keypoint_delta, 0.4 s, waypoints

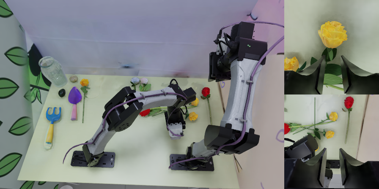R 290 569 420, 1 89 46, 100 1 -3, 26. L 167 837 331, 17 92 -35, -99 16 -6, 30. Camera 870, 0 86 52, 100 0 0

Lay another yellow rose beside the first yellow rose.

R500500500504500500495500500 L508518503506502504514496507
